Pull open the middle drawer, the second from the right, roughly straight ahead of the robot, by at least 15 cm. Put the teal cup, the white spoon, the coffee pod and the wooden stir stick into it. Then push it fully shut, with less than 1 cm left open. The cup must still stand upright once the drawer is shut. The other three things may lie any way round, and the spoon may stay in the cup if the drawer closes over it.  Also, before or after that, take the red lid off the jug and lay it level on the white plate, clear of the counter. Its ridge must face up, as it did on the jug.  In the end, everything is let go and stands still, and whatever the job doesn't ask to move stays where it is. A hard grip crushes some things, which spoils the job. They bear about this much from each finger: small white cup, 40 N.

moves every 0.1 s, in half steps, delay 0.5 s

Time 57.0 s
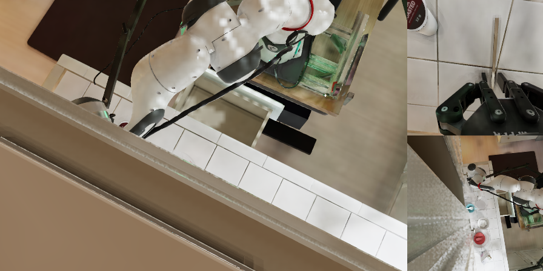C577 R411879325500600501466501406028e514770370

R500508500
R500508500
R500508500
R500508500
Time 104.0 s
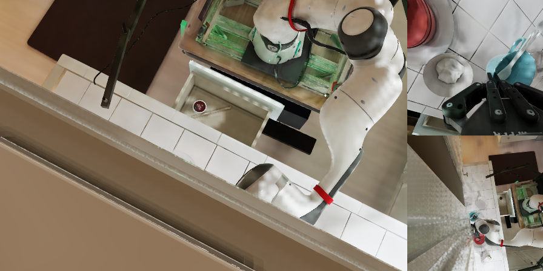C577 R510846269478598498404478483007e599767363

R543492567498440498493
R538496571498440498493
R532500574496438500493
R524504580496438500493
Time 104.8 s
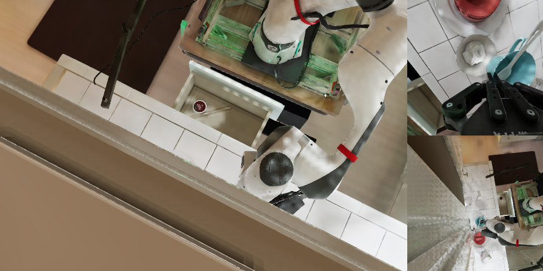C577 R525839281484598486428479434007e606753385

R494522601496442502493
R490526601494444502493
R486528601494448502493
R482528598492452503493
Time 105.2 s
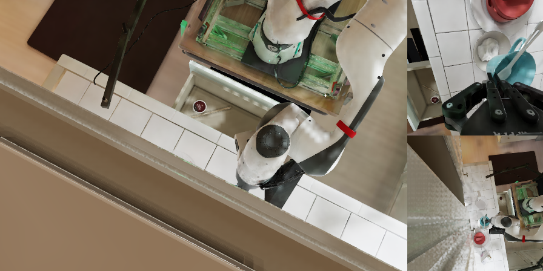C577 R528839292490598482449480416007e606748397

R480528598492454503493
R478528596492456505493
R476526596490456505493
R476526596490458505493
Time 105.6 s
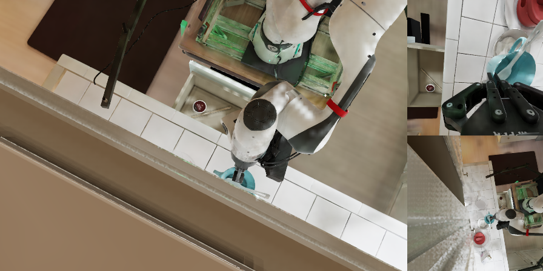C577 R527841306495598482473481405007e604745406

R476524596490458505493
R478524596491458507493
R480524598493458507493
R482524598493458507493
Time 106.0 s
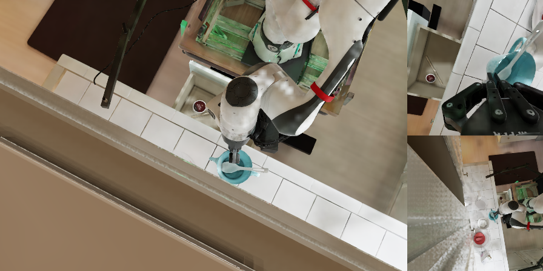C577 R524846319502598481495481402007e603743412

R482524600494458506493
R482524602494456506493
R484524602496456504493
R486524601496456504493
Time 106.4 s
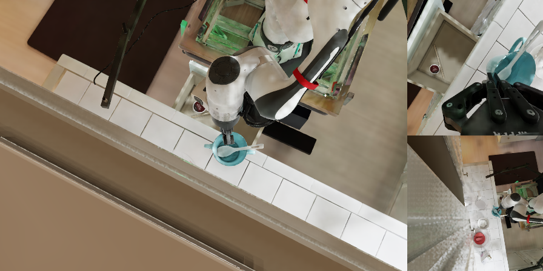C577 R519850332506598480514480403007e601742416

R486524601496456502493
R484524602496456502493
R482524602496456502493
R484526600496456502493
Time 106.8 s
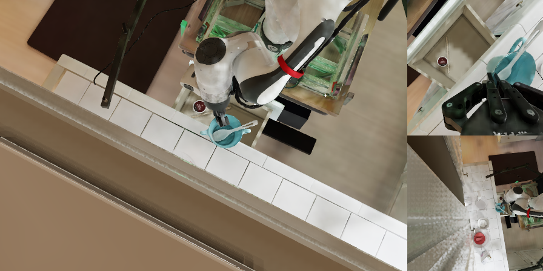C577 R514854347509598480534478409007e600741418

R484528598496456500493
R486530595496456500493
R486532595496456498493
R487544585496460498493
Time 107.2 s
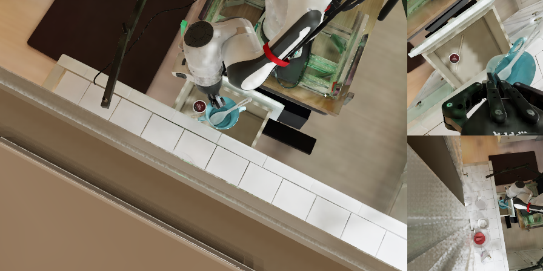C577 R511857359512598482550479416007e598741419

R490556577496462498493
R499574538496476500493
R506586506496488502493
R516588473496500502493
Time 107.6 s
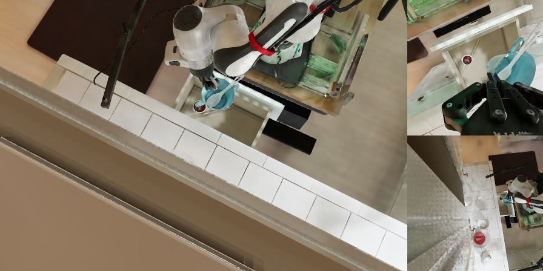C577 R506861373515598485566479427007e596739419

R524584450496508502493
R529584439496512502493
R531584439498516502493
R530586445498516502493
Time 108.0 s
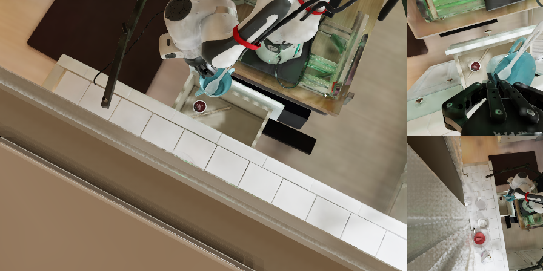C577 R504868382518598487575478437007e588736417

R530590453500516502493
R527594464500512502493
R524598470500510502493
R518600476
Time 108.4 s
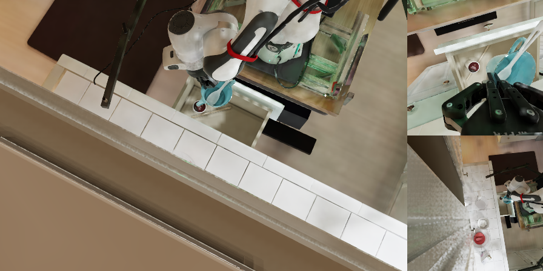C577 R506879376517597485572477435007e575734413

R515600485
R509580493
R508572499
R504562502504496504493
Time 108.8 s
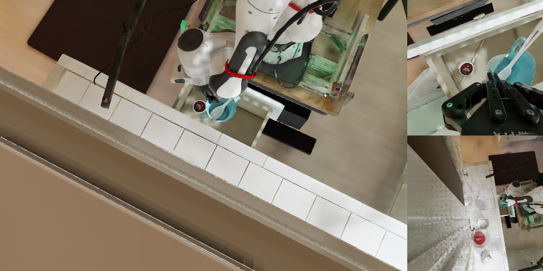C577 R510891368516597483567477429007e559734408

R502554506504496504493
R503548510504496504493e443538460
R499534514502496506493e464526471
R497528518504496506493
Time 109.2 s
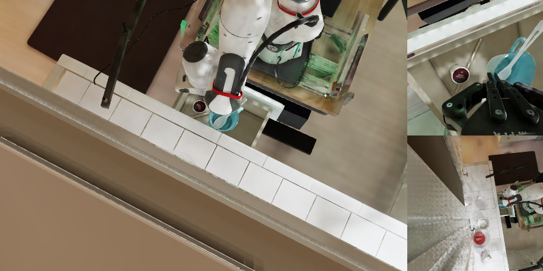C577 R513903364517597482564475428007e541738399

R495524518505496508493
R498522520507496507493
R498520522507496507493
R500520522507494507493
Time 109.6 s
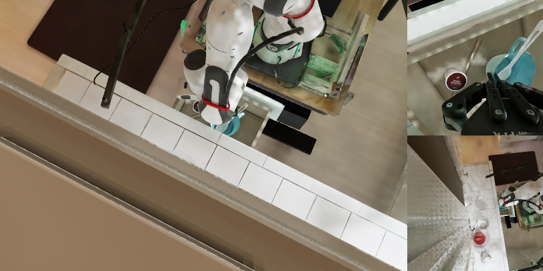C577 R514911362518597481564474428007e530743394

R502520522507494507493
R502516524507494507493
R502510524507494507493
R500504526509494507493
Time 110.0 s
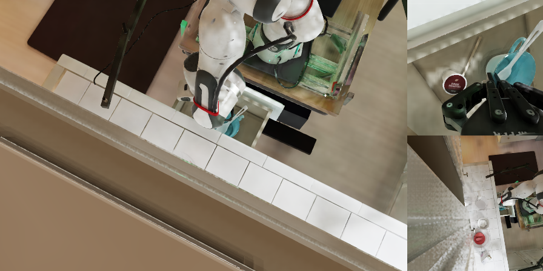C577 R514914361518596480563473427007e525747391

R500500526509494507493
R502500526509496507493
R502500526509496507493
R500500526508496505493
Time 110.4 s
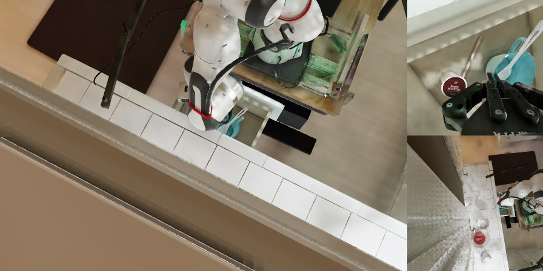C577 R514917360518596480563473428007e522749390

R500502526506496504493
R502502522504496502493
R504502522
R504502522
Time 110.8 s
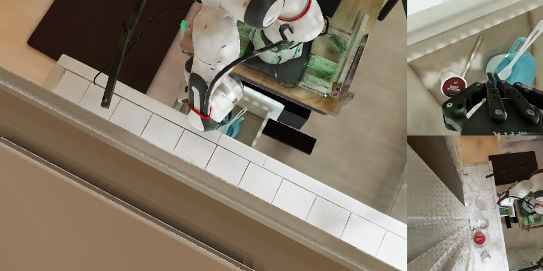C577 R514917360517597480564474428007e522750389

R503502518
R505500512
R505500508
R504500506
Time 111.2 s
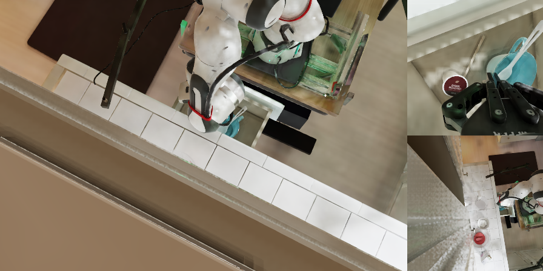C577 R514917361516597482566476428007e522750389

R504500506
R504500506
R504500506
R504500504
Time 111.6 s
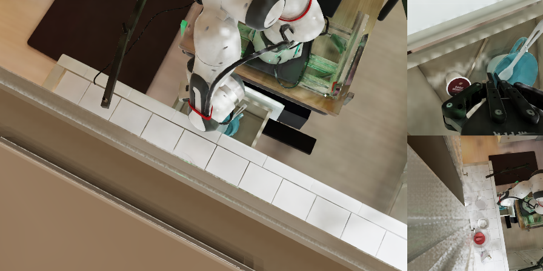C577 R514917363515597483566477428007e522750389

R504500504
R504500504
R504500504
R504500504
R504500504
R504500502
R504500502
R504500502
R504500502500500500515
R504500502500500500515
R504500502500500500515
R501498492498502500507
R497494482
R494494480
R492494481
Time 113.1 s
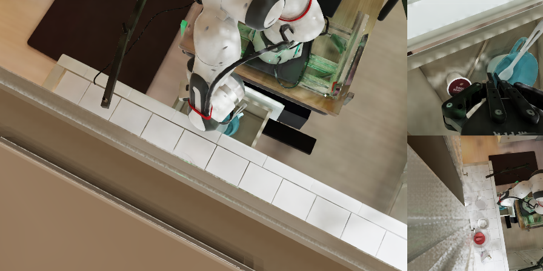C577 R514917364515597484566478429011e522750389

R493494483
R495496488
R500496494
R502496498
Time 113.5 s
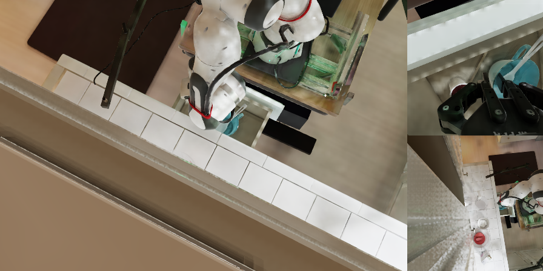C577 R515918366516598485566478428022e522750389

R498474502
R495450508
R493422515
R496400524
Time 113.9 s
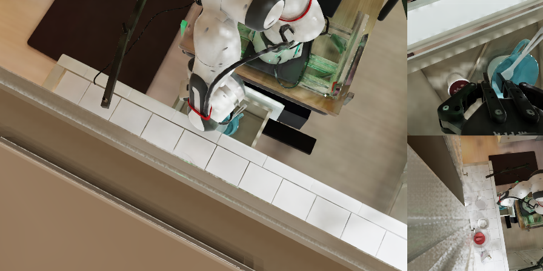C577 R514917364515598484566478428022e522750389

R497388534
R501384540502502496500
R508388552501498490477
R513394563501494486477
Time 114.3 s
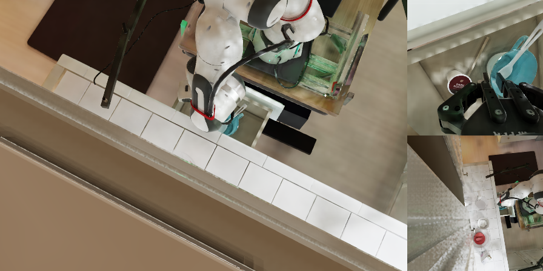C577 R512915362515598484567478429022e525748390

R517410583498488480480
R516424599498482474489
R519444611497478466500
R519458615497472462500
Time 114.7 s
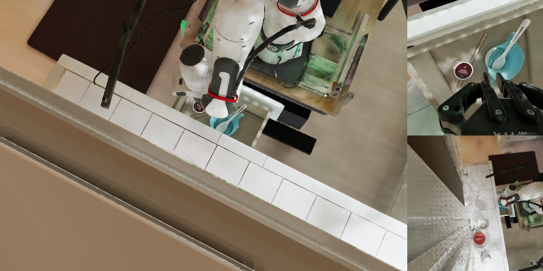C577 R509902364516597483568477430021e541738399

R519470613497470462500
R515476609495468460500
R515488609502474480500
R515502609508480497500
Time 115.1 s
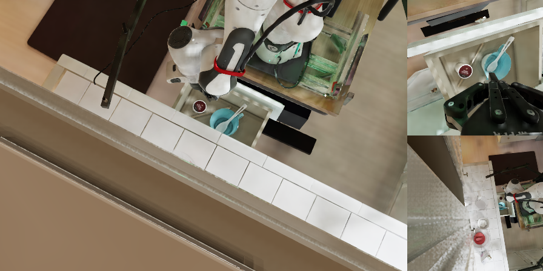C577 R510889372526595482570469436000e557733410

R518520601508478505500
R521532593505474510500
R518546569505480508500
R514554549504488506500
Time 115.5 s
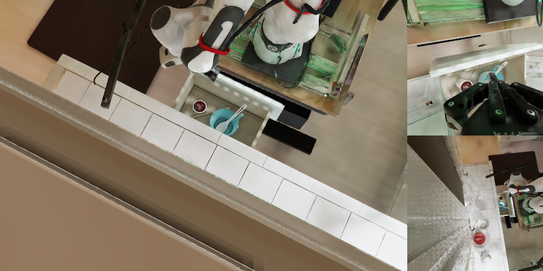C577 R512884387543589485573456448000e558733414

R511556533504494502500
R508554525504496500500
R506542522
R505538518
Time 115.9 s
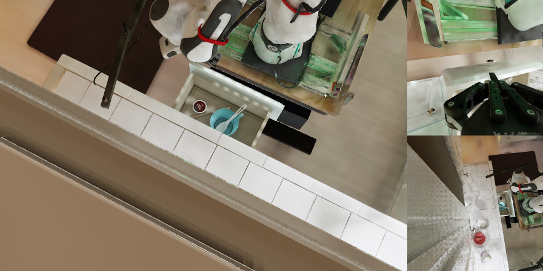C577 R513886399543590490579457455000e557733415

R503532516
R503532514
R503530512
R501530510
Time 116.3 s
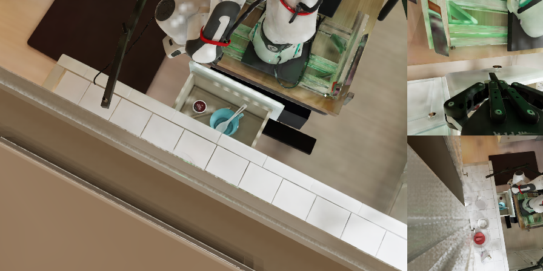C577 R514892402541591492581460458000e553733415

R501530508
R501526508
R500520506
R500516506
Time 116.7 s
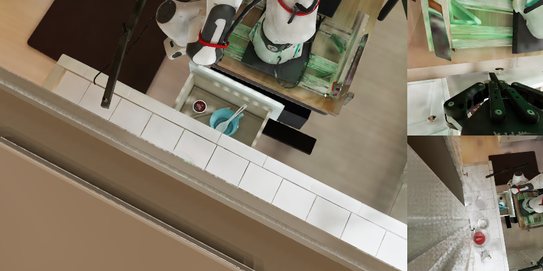C577 R514896403541591493581460458000e548734414

R498512506
R498510506
R498510506
R500506506
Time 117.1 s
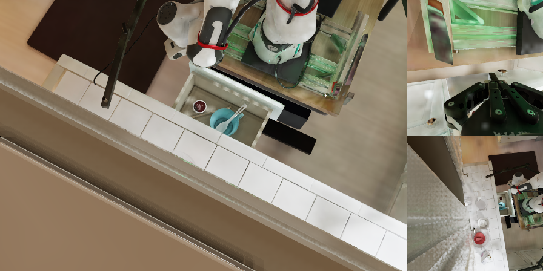C577 R515898403541591494581460458000e544735414

R500504506
R498502504
R498500504
hold
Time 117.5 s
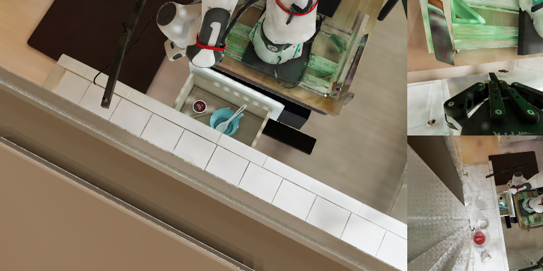C577 R515899404541591494581460458000e542735413

hold
hold
hold
R491498483498500500500
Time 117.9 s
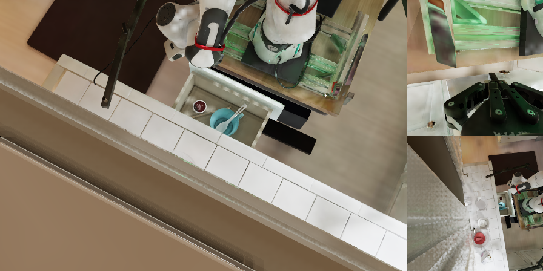C577 R515900404542590493581459458000e540736413

R481498465496500502500
R471502440487506507500
R466508420479510510500
R463514409473512512500
R458518403471512514500
R456522399469514514500
R456526399469514514500
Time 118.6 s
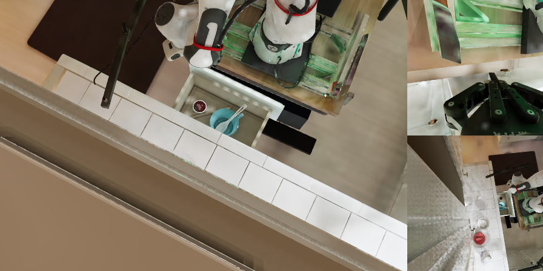C577 R512900402540591491581460458000e540736413

R456528399471514514500
R454528399471514514500
R452528399471512514500
R450528398471512514500
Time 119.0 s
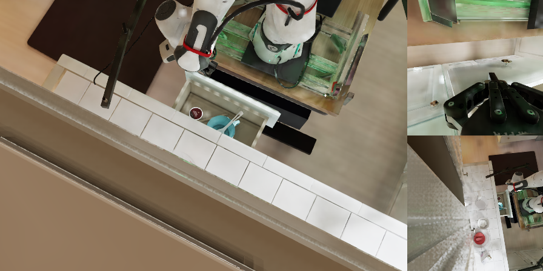C577 R507900392534591477581460458000e538737411

R448530400473514512500
R448530404473514512500
R460524423481510508500
R464522431481508508500
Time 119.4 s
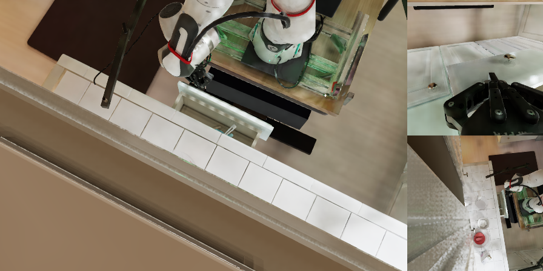C577 R501904379523589459581460458000e531740409

R469518434482508505500
R471514436482508505500
R473510438482508505500
R480506447486506503500
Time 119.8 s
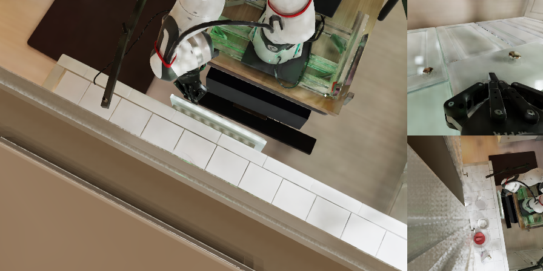C577 R496907369515585449581460458000e524743407

R482504451486504503500e481516487
R484502453486504501500
R484502453486504503500
R484504455488506503500
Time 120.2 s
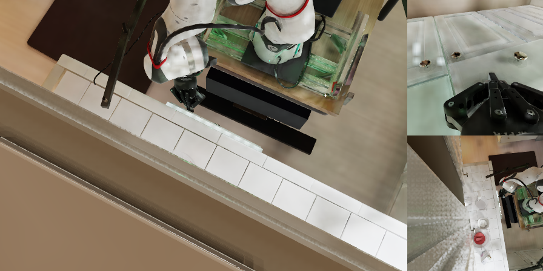C577 R493910363510582444582461457000e518747406

R484504453488504503500
R486504455490504503500
R489502461492504501500
R493500464492502501500
